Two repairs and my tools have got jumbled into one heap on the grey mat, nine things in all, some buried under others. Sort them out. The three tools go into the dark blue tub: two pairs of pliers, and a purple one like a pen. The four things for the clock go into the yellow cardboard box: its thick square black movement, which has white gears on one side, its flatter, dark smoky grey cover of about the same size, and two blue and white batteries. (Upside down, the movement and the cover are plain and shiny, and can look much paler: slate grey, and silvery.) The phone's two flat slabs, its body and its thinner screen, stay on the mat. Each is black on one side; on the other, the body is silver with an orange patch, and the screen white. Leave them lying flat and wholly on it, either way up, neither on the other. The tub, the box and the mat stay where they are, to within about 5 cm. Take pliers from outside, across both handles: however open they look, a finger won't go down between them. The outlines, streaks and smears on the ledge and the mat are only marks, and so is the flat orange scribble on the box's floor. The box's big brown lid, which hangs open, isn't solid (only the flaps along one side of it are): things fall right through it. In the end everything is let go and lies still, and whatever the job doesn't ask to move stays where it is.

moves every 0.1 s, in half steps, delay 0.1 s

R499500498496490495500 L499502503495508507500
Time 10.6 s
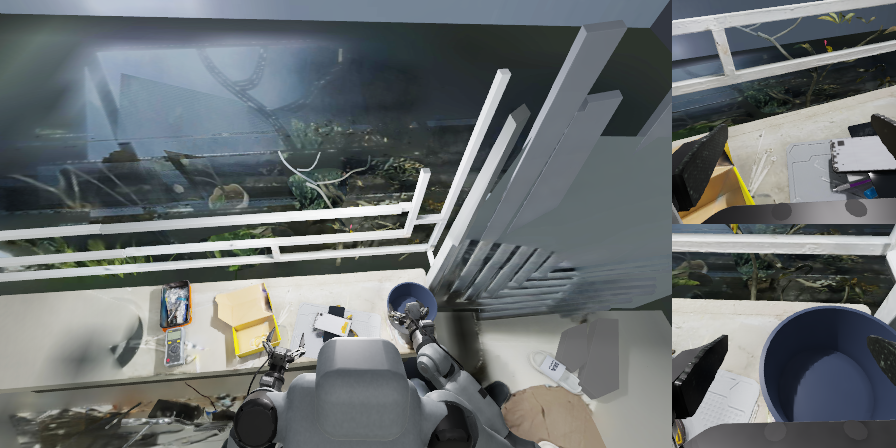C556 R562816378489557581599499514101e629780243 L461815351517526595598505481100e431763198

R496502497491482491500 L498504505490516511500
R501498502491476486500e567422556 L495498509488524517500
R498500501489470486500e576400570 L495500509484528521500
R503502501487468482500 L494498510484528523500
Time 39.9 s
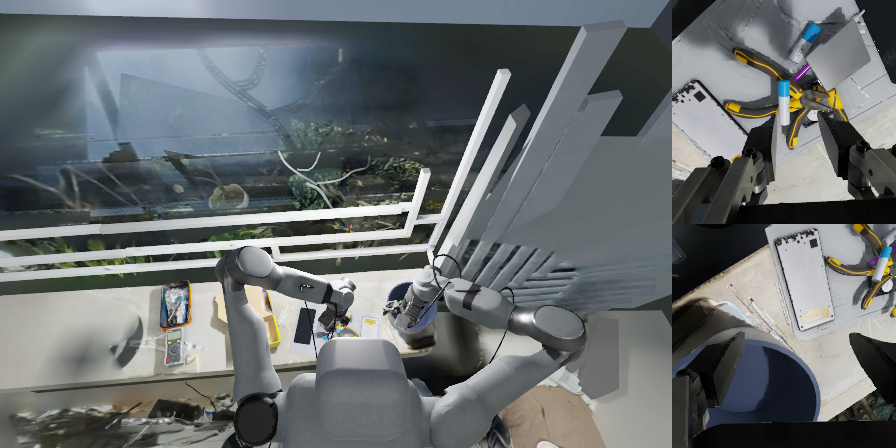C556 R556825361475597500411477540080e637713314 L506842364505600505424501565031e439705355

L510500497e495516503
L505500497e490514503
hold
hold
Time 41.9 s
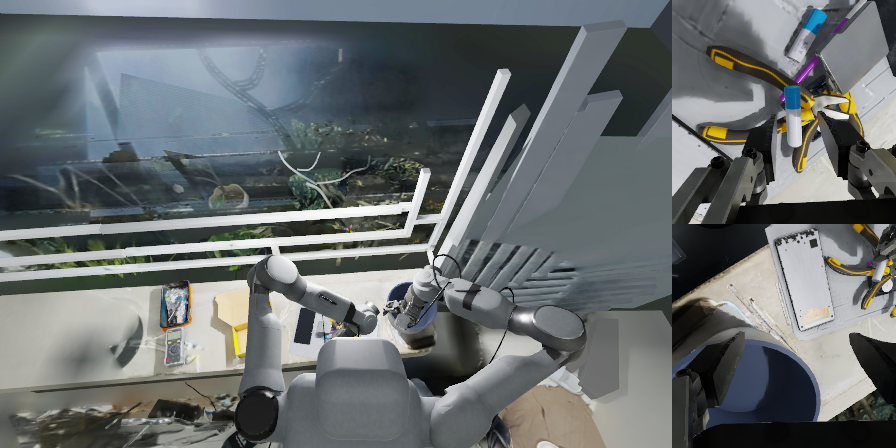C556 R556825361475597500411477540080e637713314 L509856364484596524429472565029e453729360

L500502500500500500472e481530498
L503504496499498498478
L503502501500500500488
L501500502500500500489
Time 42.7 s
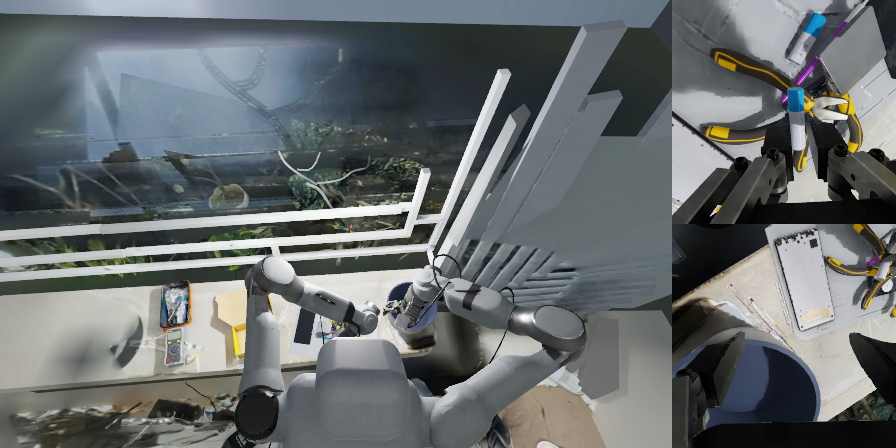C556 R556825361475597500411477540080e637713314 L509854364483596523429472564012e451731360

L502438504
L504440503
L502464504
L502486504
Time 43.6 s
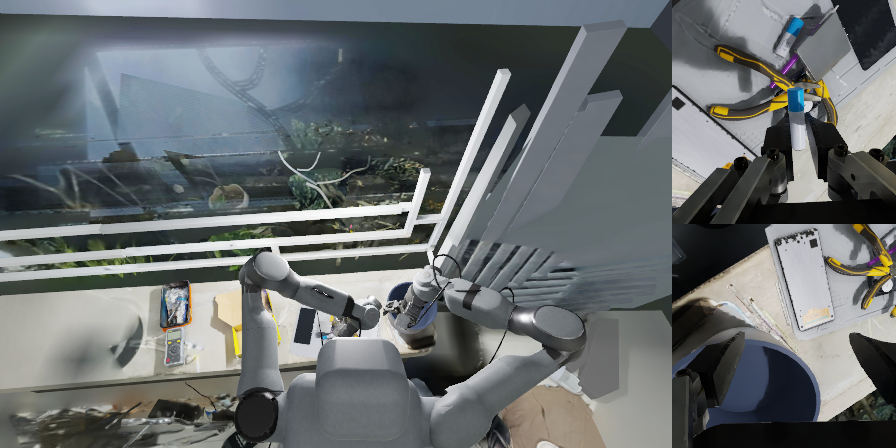C556 R555825361475597500411477540080e637713314 L509842364483596524429472564012e447722360

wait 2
L479500497496490497490
L455500495496480495490
L440502496493474495490
L437502493492474493490
L434500496492472493490
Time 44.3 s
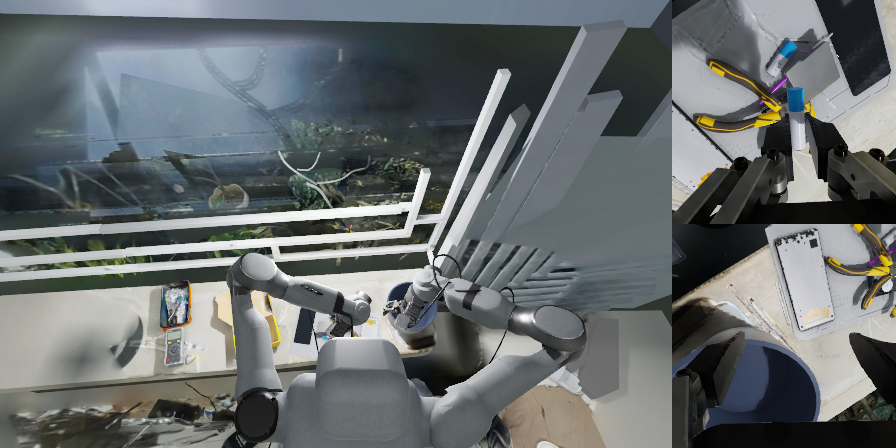C556 R555825361475597500411477540080e637713314 L500842363484597518420477555012e438722358

L435500494490474494490
L436500495492474493490e437480475
L434502496493472495490e437480470
L432500497493472495490
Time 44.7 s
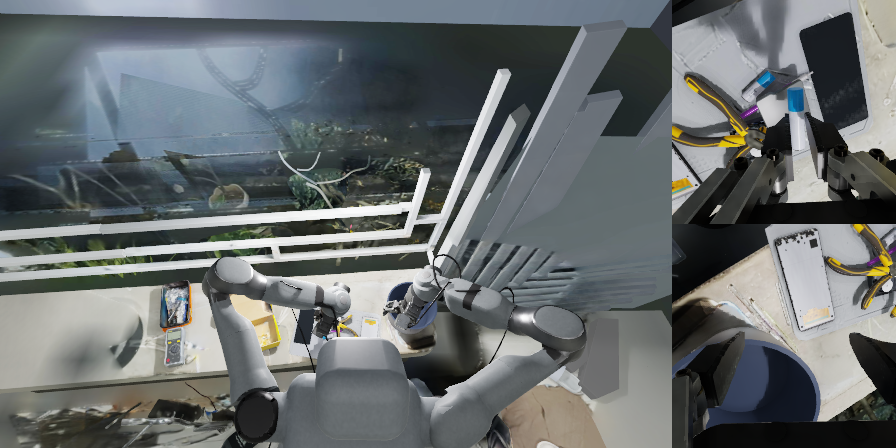C556 R555825361475597500411477540080e637713314 L488842362487599509410484540012e423720352

L434502496492472493490
R488508497505490497500 L433500495490472494490
R473518495509480496500 L435500494491472495490
R455526486512470492500 L435500498493472495490
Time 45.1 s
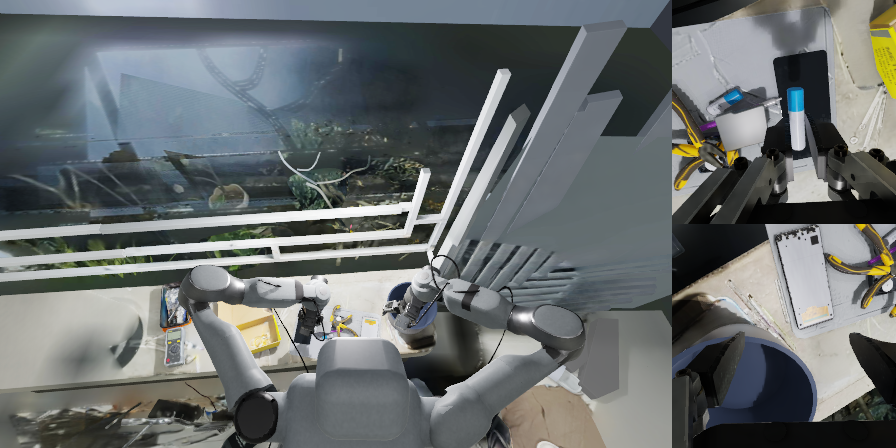C556 R554826361476597502409477535080e635713316 L474842361490600500403490522012e409719345

R451530486514466491500 L435502498492472493490
R446530484514464491506 L435502498492472493490
R448532485512464492506 L435502498493472495490
R447532486512464492507 L435500498493472495490
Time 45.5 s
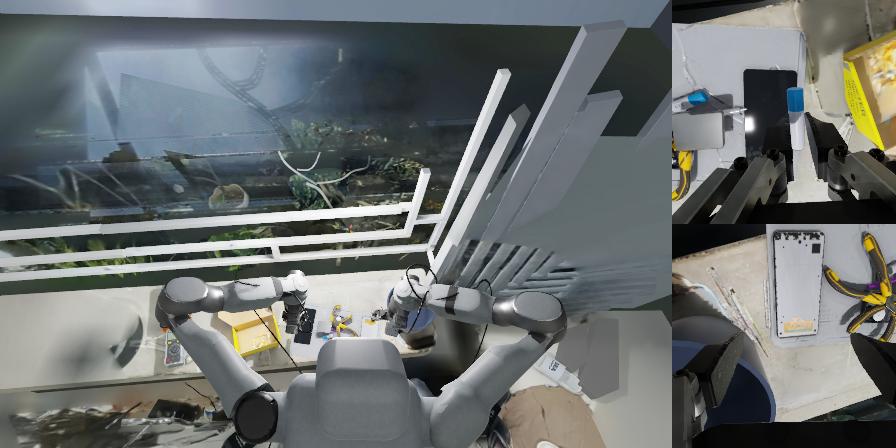C556 R545832360482598507402481510083e628713326 L462842360496600493400496504012e397719335

R449532487514466491500 L433500499493470495490
R448530485514464491505e453522549 L434502501492470493490
R447530483514464491500e450524548 L434502501492472493490e466492452
R446530484514466491500 L434506501493470495490e470494457
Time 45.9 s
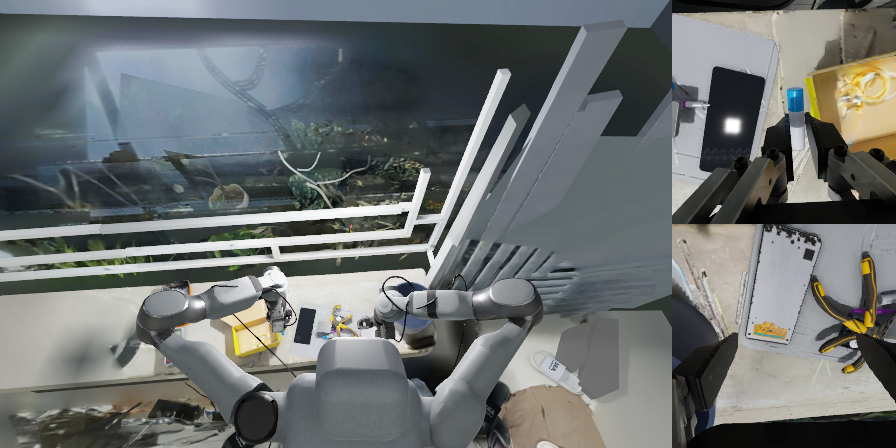C556 R535837359486598513402488484090e618715336 L449842359502599487401500484012e388719325

R447528486514464491500 L433510499493468495490
R453524485512468492500 L445536500493476495490
R460520486510472493500 L457556503496484497490
R468516489508478494500 L469556495496490500490
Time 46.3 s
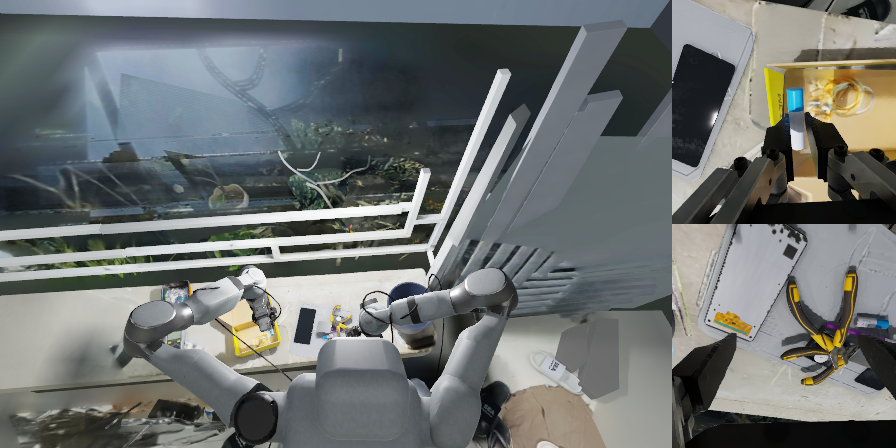C556 R526842357487597519407495463091e607718345 L439845359509598484405503468012e384720318

R476512492506482495507 L483548493497494499490
R480510496505486496507 L495542498
R485508496505490496505 L499538498e514508524
R488506499504492498500 L497532499e516506523
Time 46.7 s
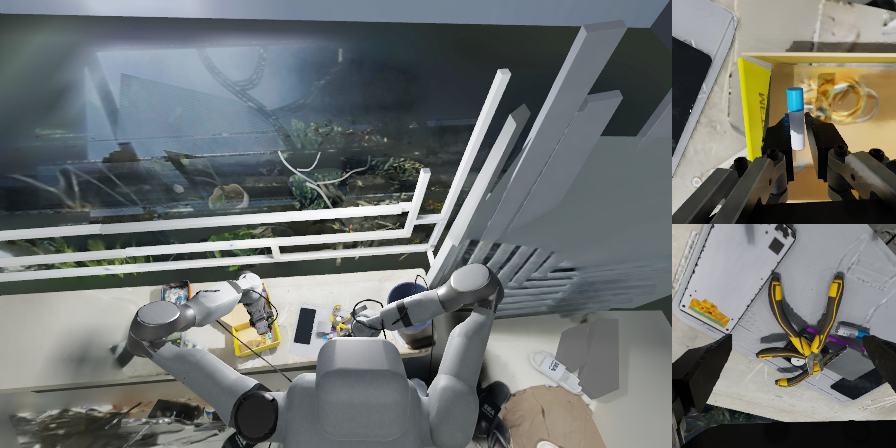C556 R520844356487597522413500450096e599719349 L435855359511598483407504464012e384724319

R490504498504492498500 L496526500
R492504497502494499500 L497522499
R492504497502496499500 L499518498
R492504497502496499500 L497518499
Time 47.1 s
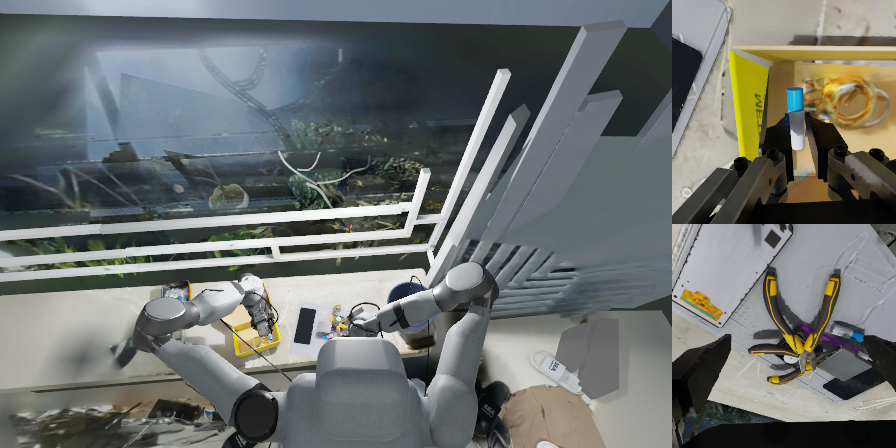C556 R518844356487596524416503446097e596719350 L435859359511598483407504463012e386725322

R493504499503494496500 L497518499
R493504499503494496500 L497518499
R496504500e501512502 L499512498
Re508512498 L500506500
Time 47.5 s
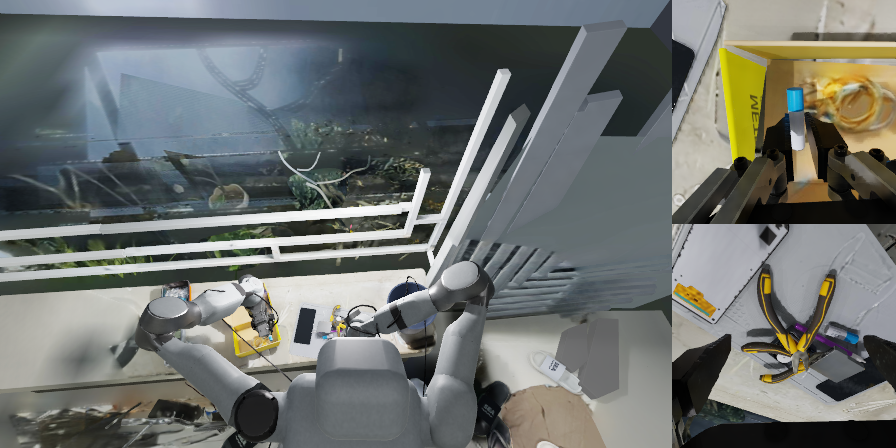C556 R516845355488596525418504443097e593720351 L435862359511598483407504463012e387726323

hold
hold
R502500504
hold
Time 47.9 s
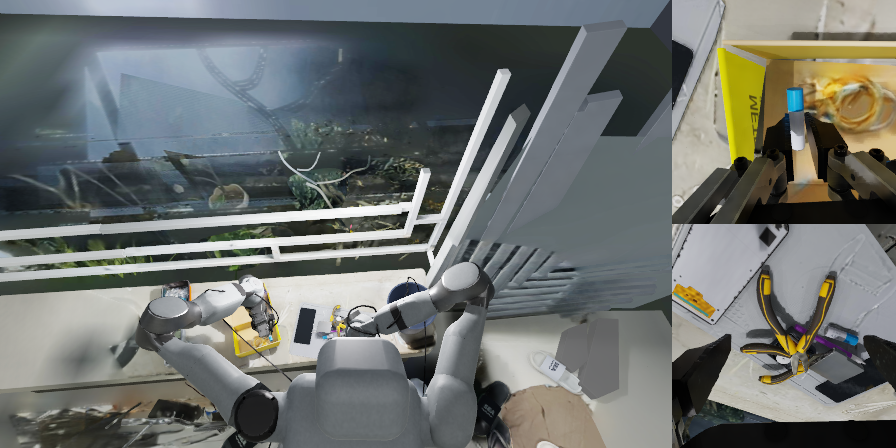C556 R516845355488596525418505443097e594722351 L435863359511598483407504464011e387726324

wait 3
R496524506 L500502500498500501514
R494548512499500503500 L500502500498500501509
R494560512 L497502499501500502507
R497558512 L498500496
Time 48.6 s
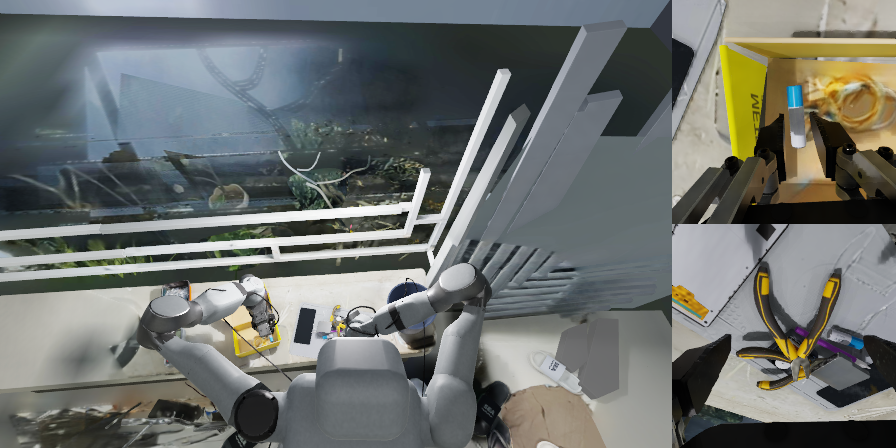C556 R515851357487596525418504442097e593725352 L435863359510598483407503464019e388726324

R495548509e496546502 L500478496
R498542505e502542499 L500456500
R497536504 L501446506
R495534504 L503446505
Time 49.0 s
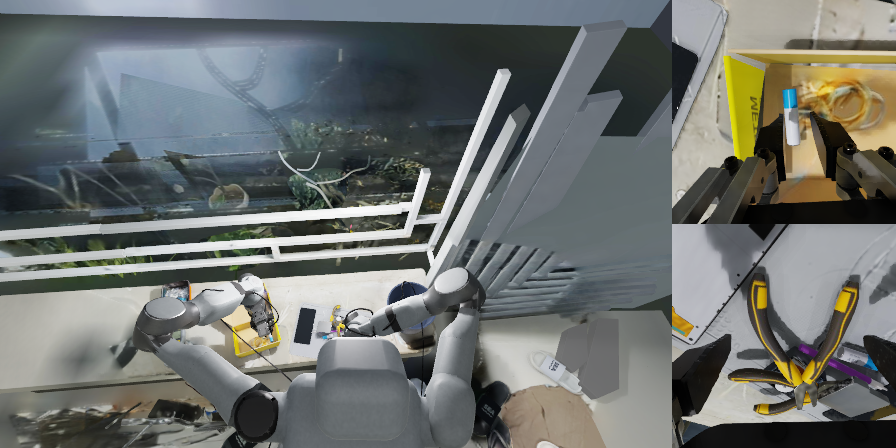C556 R515860359487596525418504442097e592733352 L435858358510598482407502463020e386724322

R496522502498500501481 L503448505
R499510498498502501481 L503448505
R499502498498500501460e509514496 L506448504e495470485
R499502498500500500460e511516495 L509446505e496470487
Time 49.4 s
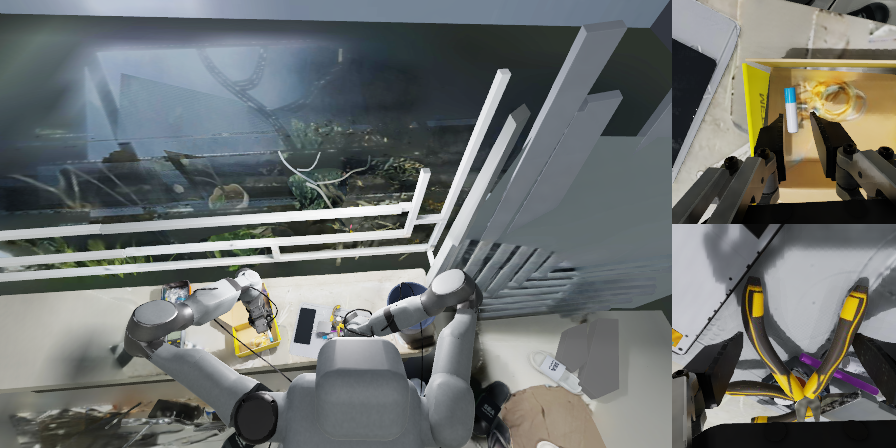C556 R514863359487596524418503443077e591736352 L435848358510598482407503463020e384720318

R500502500500502500460 L515448504504500498500
R499502498500500500460 L521450503506498495500
R501486497500500500460 L530456503510496493500
R502472495500500500460 L536460505514496491500
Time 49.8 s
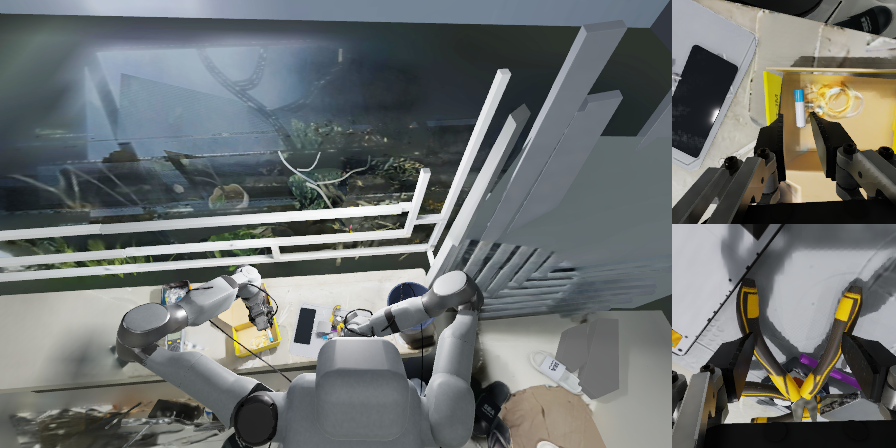C556 R514863359487596524418503443065e592737352 L438839359512598485408506462020e382716314

R500456496 L538468504514496491500
R497454499e521484492 L535474503512496492500
R496458500e521488492 L529478504510498493500
R497474499 L518484505506500495500
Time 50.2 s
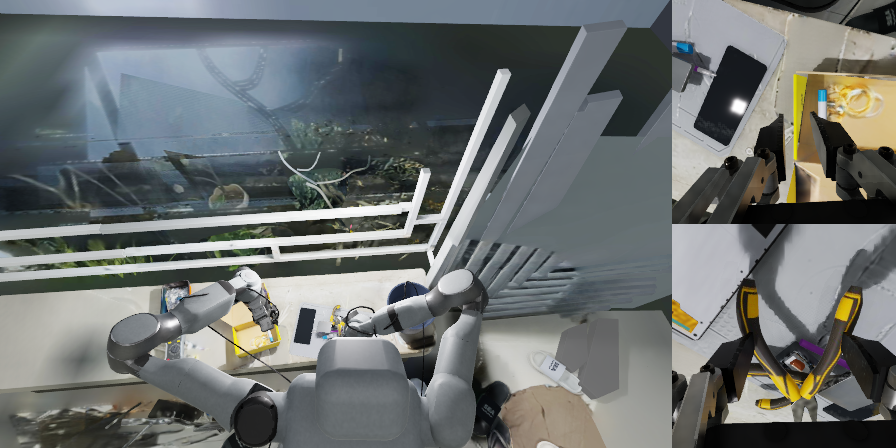C556 R515857359487596525418504443065e594734351 L444834359517598492409513460020e379716308

R497478499 L515488504505498496500
R500480500 L515488504505498497500
R498478501 L515488504
R500480500 L515488504505500497500
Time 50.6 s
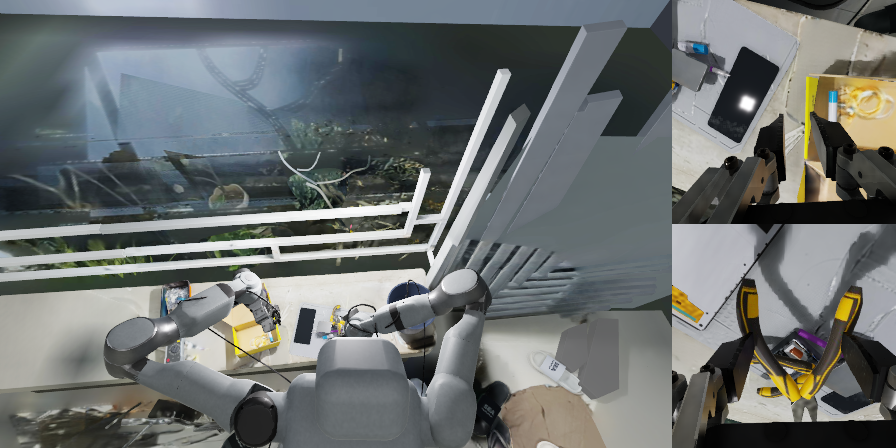C556 R514853359487596524418503443065e596732351 L447832359520598496410517459020e378716305

R500480500 L513488505505498497500
R497482499 L514488502505498496500
R497482499 L513488505
R500488500 L509492505
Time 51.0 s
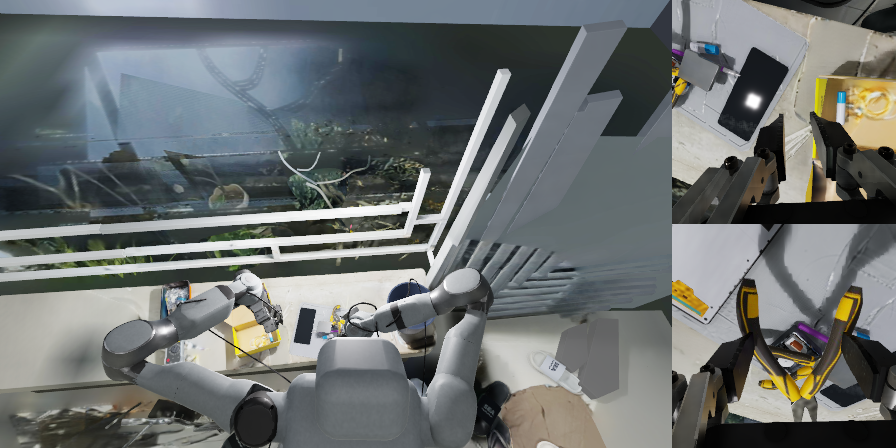C556 R514850359487596524418503443065e597730350 L449830359522597498411520459020e377716304

R500494500 L504494505
L502496504
L502496504
L502496504
L502496504
L501498502
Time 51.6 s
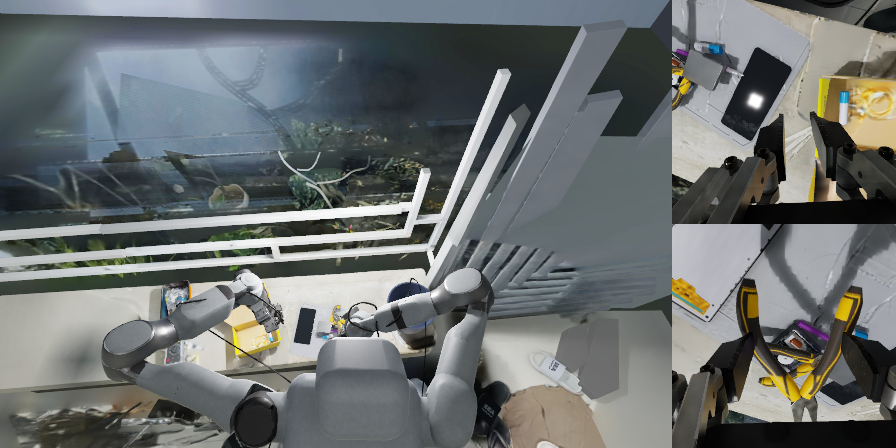C556 R514849359487596524418503443065e597729350 L450830359523597498411520459020e377716304

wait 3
R516474506497508499490
R532450511495514498490
R519458517498510501490
R523460516498512501490
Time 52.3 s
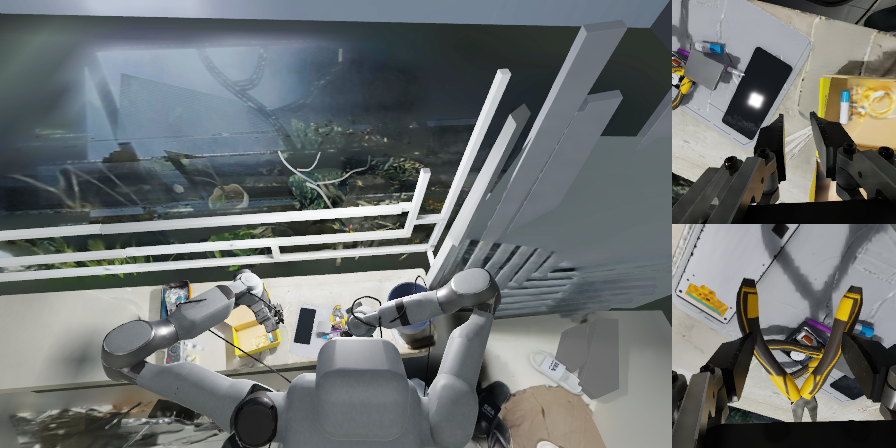C556 R518843360489597523415503448065e601726348 L450829359523597499411520459020e377716304

R538454510493516499490
R539448521495516498490
R543458524497516499490
R549468523496516500490
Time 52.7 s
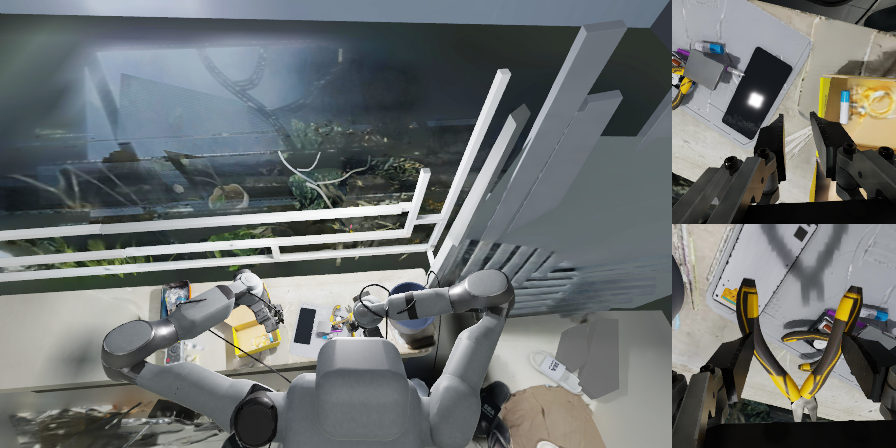C556 R525836361492598520410501455065e607720345 L450829359523597499411520459020e377716304

R556478524495518498490
R558484528495518498490
R561492526495516498490
R562496528495518498490e539504470
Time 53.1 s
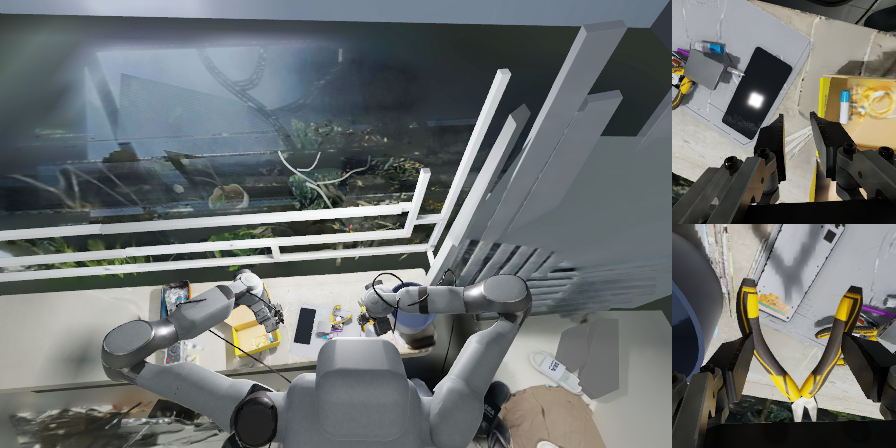C556 R535831365495598516406501466065e615717339 L450829359523597499411520459020e377716304

R560500524495518498490e535508472
R560500527495516498490
R560502524495516498490 L515504504501488502500
R562500528495518498490 L529510506500478504500
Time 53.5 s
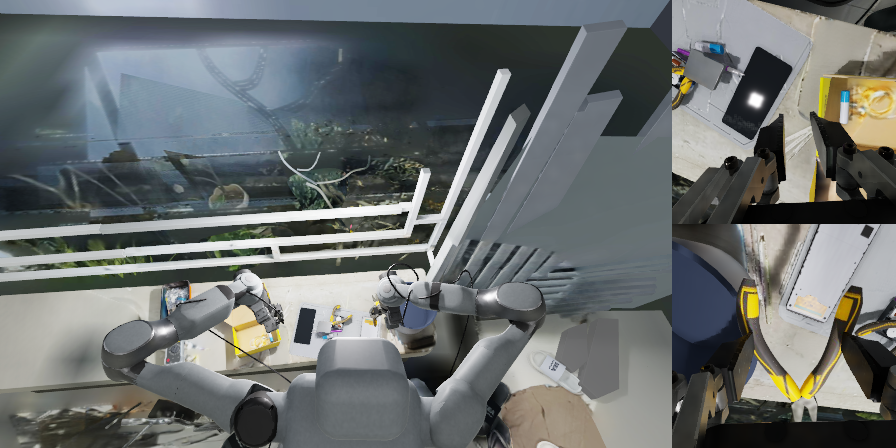C556 R549831370498599512403501477065e623717333 L450829360522597500412520457020e378716305

R563500525495518498490 L547516500496474506509
R564498527495518498490 L551520500495468507509
R563498525495516498490 L555522503494466505512
R565498529496516497490 L555522503496466506508
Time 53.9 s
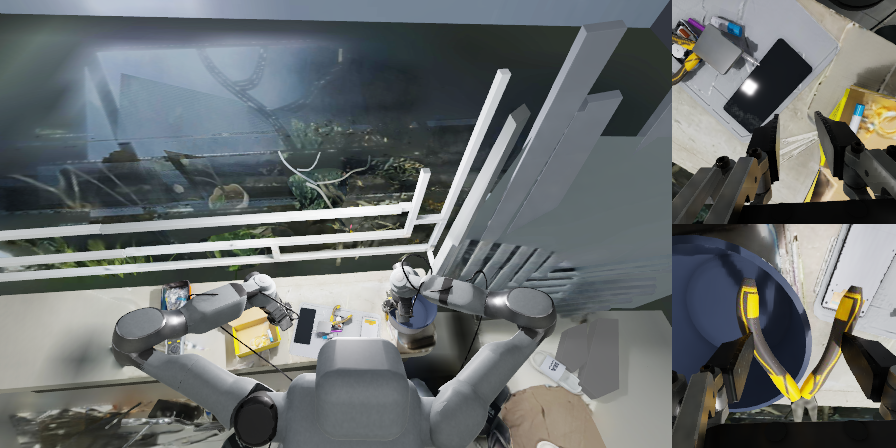C556 R559831373500600508401501487065e627717329 L457832361518598503421516441027e381715312

R564502527495518498490 L553522503496466506510
R563506525495520498490 L555522500495466507507
R560518524495520498490 L555522503495466507510
R555530522495518498490 L556522506496466506507
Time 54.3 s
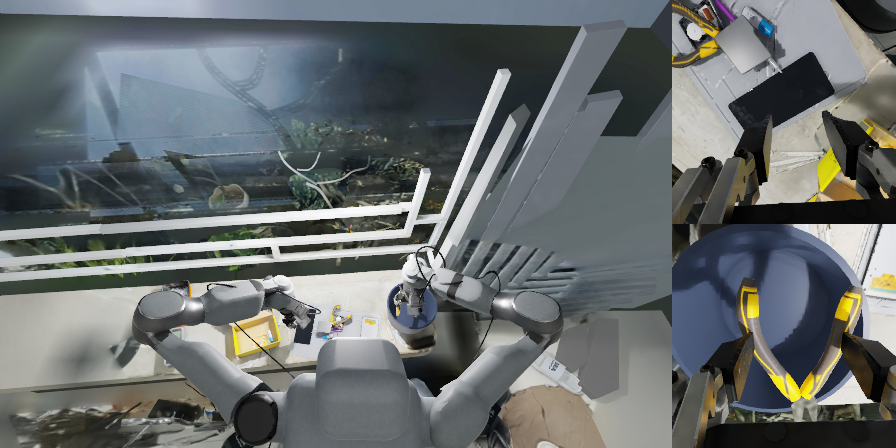C556 R573832378502600504400502500065e630717325 L469836363511599504442510419040e390716326

R540550514496510500490 L554522507496466506510
R527564509 L554522507496466506507
R513574500e485524520 L548518508498470505510e557500555
R505576497e481524525 L543516506497476504507e588440562
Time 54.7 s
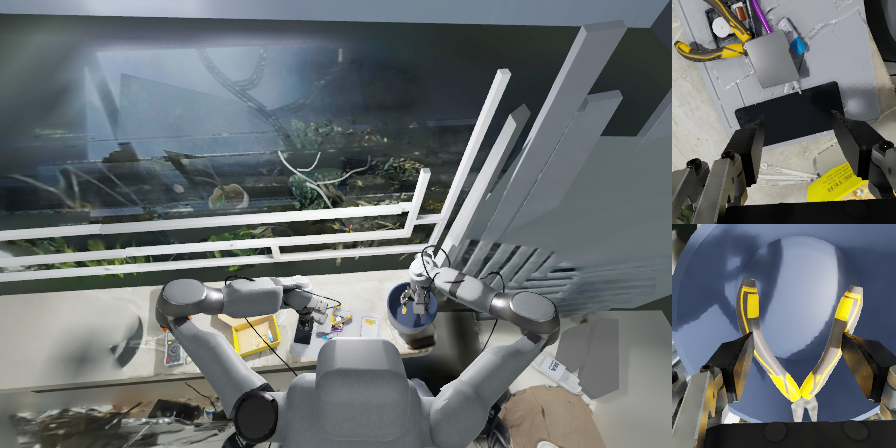C556 R580841381503600502400502506065e629721326 L480840364506600503465505407051e400719337

R504568498 L527512509499480507505
R504544500 L505506515502488508500
R502536499 L504506509500490504506
R501536502 L510508506499488503506e550468520
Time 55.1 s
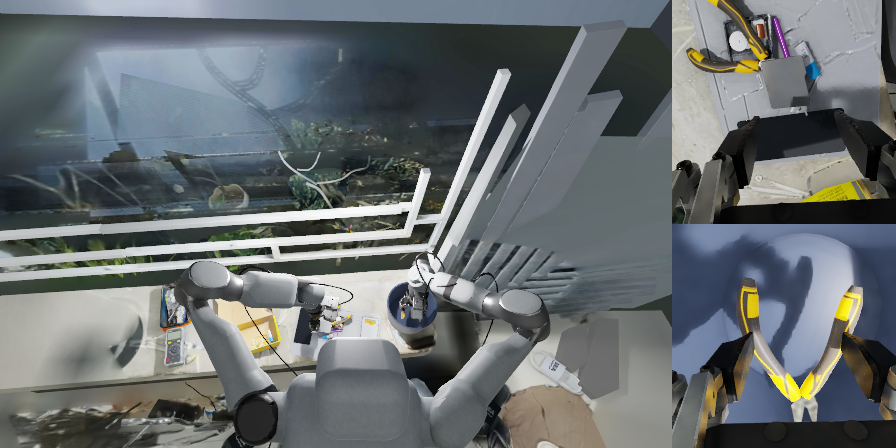C556 R580852380503600501400503506065e627725329 L485841365503600503476503403056e412711345

R502538499 L512506507500490504500e552468521
R503530501 L506506508500492504500
R501524502e486500513 L505506506502494504500
R500520500e486496513 L507506505501494502500e537478511
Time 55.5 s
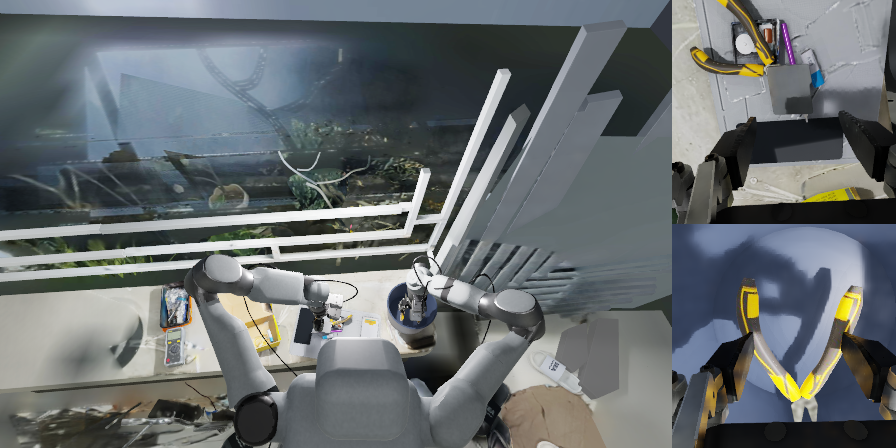C556 R580859381503600502400503506065e625728331 L488842365501600502484502401062e420706349

R504516503 L507504501499496503500e541472511
R503514505 L500502509502496504500
R502516504 L503504505501494502500
R500518500 L505504502e537476507
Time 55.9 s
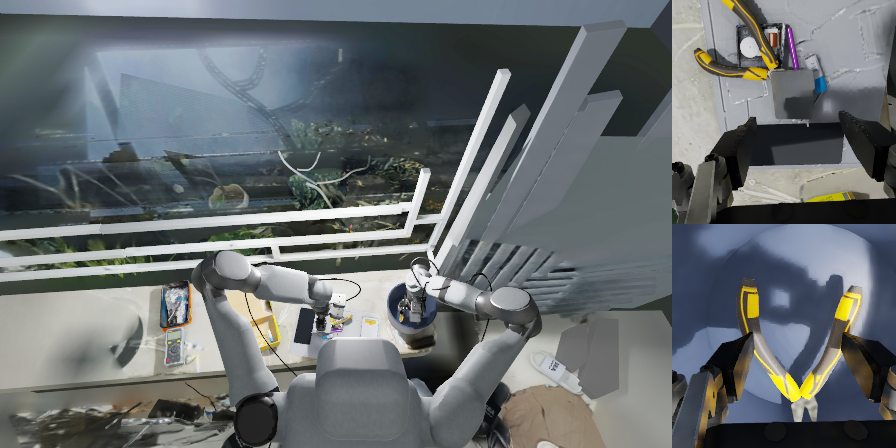C556 R580862381503600502400503506065e624728333 L490842366500600502487502401062e425704350

R501510502 L507504501e538474506
R501504502 L495502507
L494502505
hold
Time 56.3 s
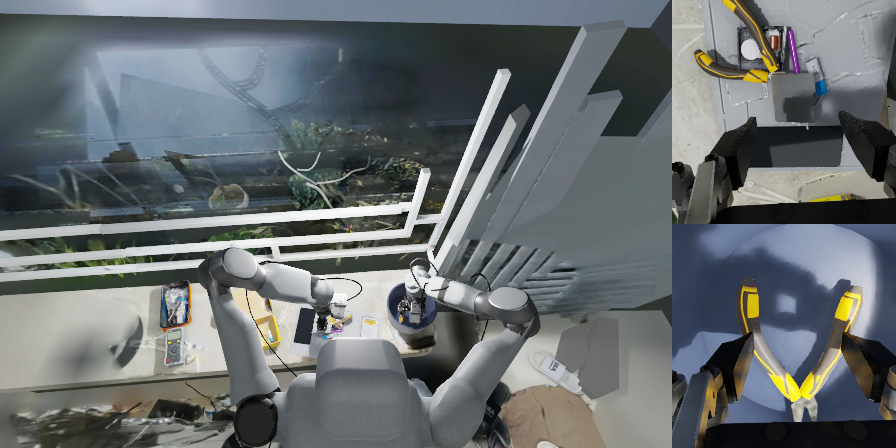C556 R580864380503600502400503506065e623729333 L490843366500600502489502401062e430701351

hold
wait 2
R500500500502500499514 L500522500500498500500
R500500500502500499514 L500542500498496501500
R500500500500500500512 L498550492e542514518
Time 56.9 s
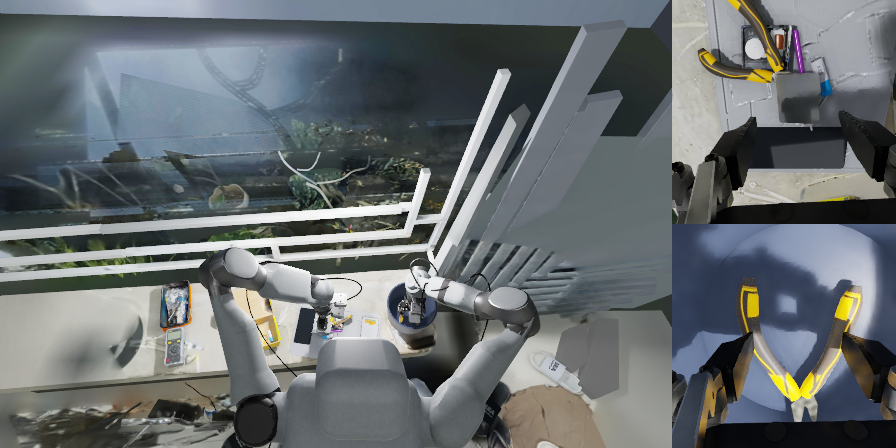C556 R580864381503600502400503506069e623729333 L490845366500600502490502401062e431702352

L499546494e550504516
R500470500 L493536499
R500444500e507460492 L494534501
R495428504e510450489 L498534496
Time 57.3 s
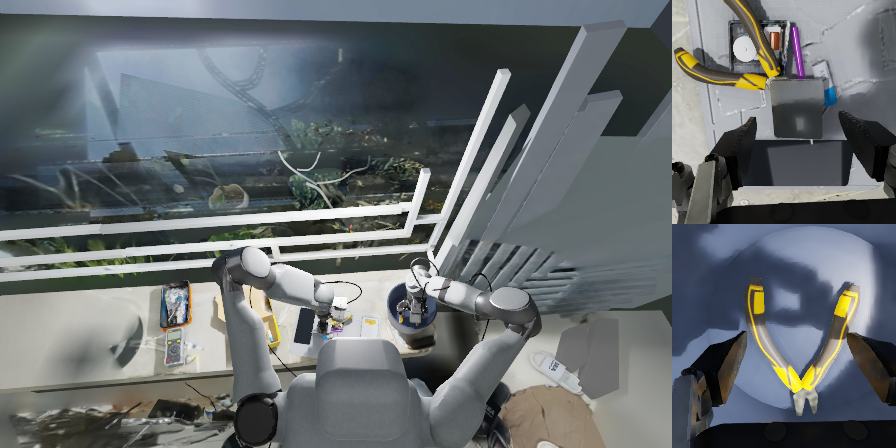C556 R581861380503600501400503506077e624728332 L490853366500600501491501400062e438704355

R498428501 L498532496e527512509
R499432498 L498520496500498500487e528500507
R497432499 L496508500500500500487
R487434491501504502500 L496502502500500500460
